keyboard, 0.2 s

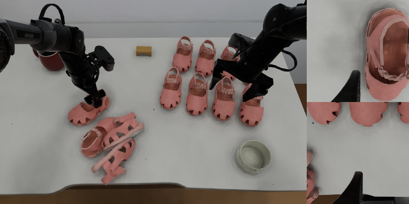R 201 531 357, -24 97 -5, 94 22 -26, 89. L -191 608 400, 1 100 0, 59 0 -81, 92. Camera 712, 0 86 52, 100 0 0

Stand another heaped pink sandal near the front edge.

R> d19 r12 s18 e3 j4 z5 L> a1
